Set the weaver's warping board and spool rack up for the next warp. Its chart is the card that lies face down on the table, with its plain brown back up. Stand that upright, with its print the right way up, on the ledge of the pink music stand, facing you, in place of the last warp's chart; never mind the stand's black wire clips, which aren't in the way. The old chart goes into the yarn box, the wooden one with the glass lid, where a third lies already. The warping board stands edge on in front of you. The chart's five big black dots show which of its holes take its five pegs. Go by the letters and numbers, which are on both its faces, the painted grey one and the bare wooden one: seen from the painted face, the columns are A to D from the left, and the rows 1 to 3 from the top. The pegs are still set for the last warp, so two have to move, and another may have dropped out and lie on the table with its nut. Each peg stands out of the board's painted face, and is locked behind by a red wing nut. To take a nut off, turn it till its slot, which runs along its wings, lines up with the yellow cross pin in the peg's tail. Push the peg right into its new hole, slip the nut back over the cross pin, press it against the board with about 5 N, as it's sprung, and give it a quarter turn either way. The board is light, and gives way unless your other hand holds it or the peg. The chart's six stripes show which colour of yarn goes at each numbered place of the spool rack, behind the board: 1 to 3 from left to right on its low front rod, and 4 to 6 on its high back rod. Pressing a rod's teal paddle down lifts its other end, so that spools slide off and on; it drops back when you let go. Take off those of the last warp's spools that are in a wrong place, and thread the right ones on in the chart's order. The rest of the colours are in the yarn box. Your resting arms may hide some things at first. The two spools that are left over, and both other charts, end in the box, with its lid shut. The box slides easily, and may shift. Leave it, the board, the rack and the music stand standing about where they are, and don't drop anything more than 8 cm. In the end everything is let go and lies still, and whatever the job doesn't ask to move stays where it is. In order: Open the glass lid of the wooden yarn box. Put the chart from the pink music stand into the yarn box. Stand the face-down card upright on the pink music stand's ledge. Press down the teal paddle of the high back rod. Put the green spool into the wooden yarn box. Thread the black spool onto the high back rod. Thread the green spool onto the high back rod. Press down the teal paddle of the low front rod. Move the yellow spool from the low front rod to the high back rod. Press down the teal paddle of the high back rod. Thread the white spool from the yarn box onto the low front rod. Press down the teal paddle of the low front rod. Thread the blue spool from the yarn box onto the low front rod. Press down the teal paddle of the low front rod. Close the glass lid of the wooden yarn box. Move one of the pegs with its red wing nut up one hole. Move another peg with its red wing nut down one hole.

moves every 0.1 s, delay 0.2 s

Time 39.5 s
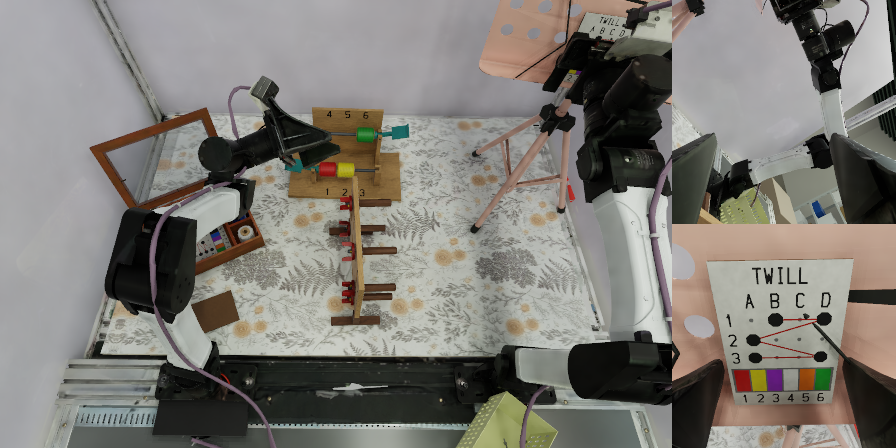C560 R609609391526495597597499474083 L503635371592469522480412456087

R500499499499500500486
R500499499499500500486
R500499499499500500486
R500500494497501501490
R500502489494502502490
R486494479497496507490
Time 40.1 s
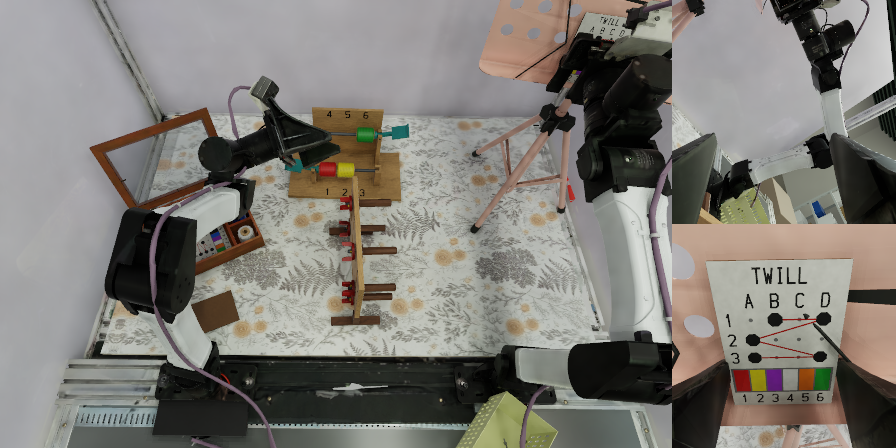C560 R609609391526496597597499474075 L503635371592469522481412456087

R473485469501491511490
R448480470504481518490
R426476472507473523490
R412474479508467527490
R408475484509464529490
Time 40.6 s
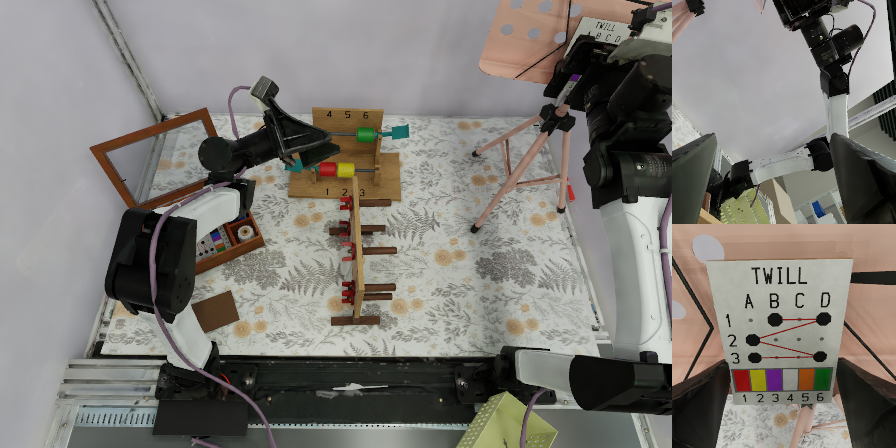C560 R602607385519500598598506481075 L503635371592469522481412456087

R408485486505463530490
R409492486503463531490
R410503483499463530490
R410513481495463529490
R413514474493462529490
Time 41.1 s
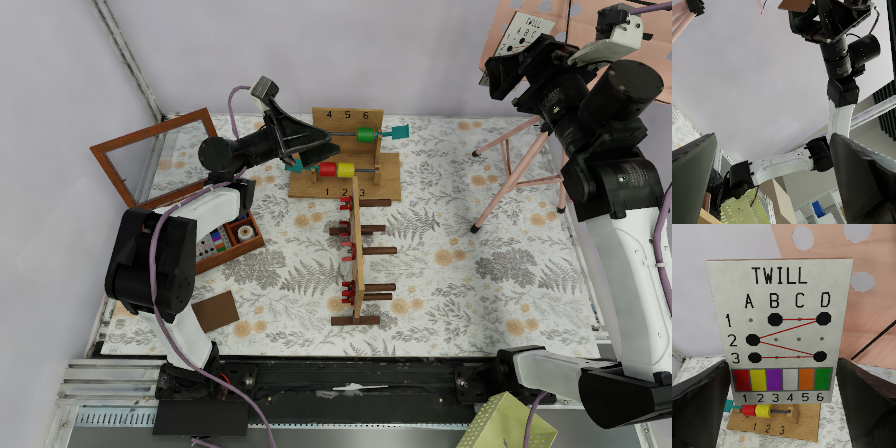C560 R569604381478496598590537522075 L503635371592469522481412456087

R414510468493462528490
R418511463492461527490
R420512460492461526490
R427524464489462523490
R432536468486463520490
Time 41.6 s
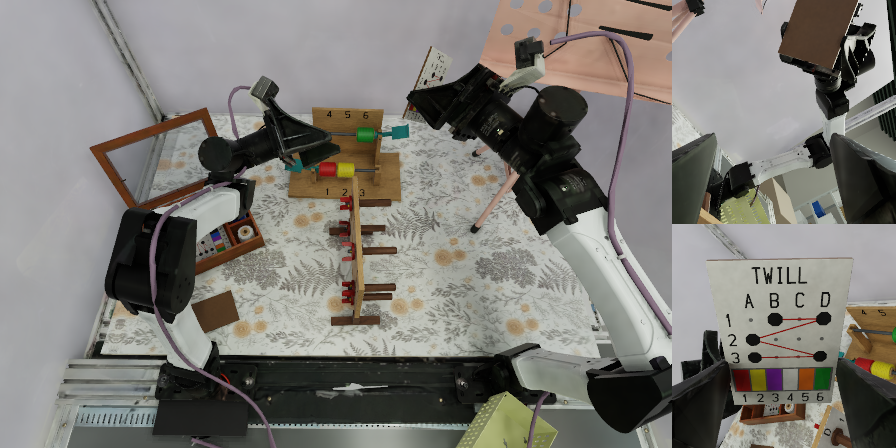C560 R536614373440496580559565548075 L503635371592469522481412456087

R444547475484468515490
R453552477483473511490
R468540481487481508490
R479527484492487505490
R489508488498492505490
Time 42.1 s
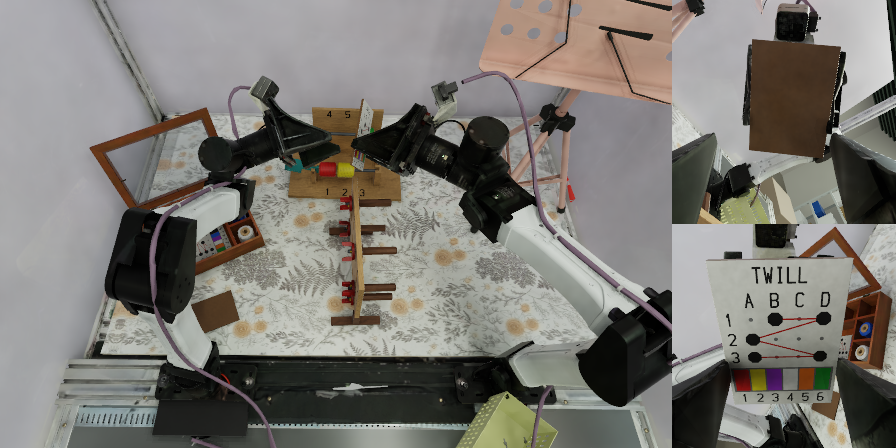C560 R513635365416500554529585545075 L503635371592469522481412456087

R495498491501495504490
R497497492502497504490
R497499493501497503490
R498500493501497503490
R498500494501497502490
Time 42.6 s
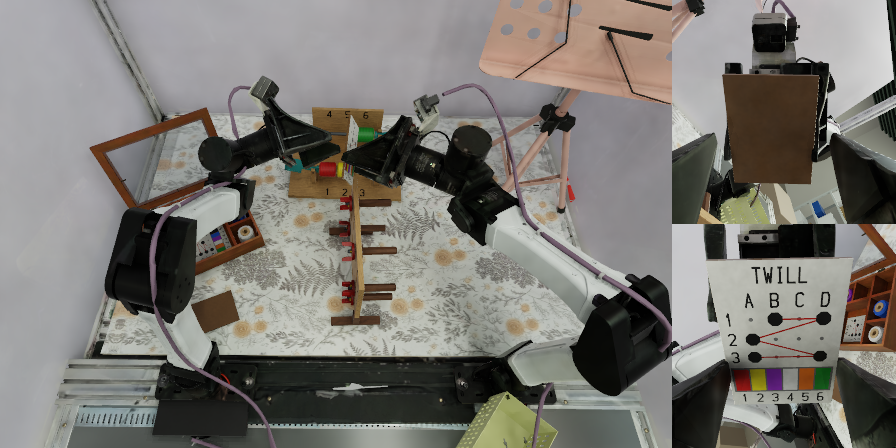C560 R510640363413500548523588542075 L503635371592469522481412456087

R498500494
R498498496
R499498497
hold
hold
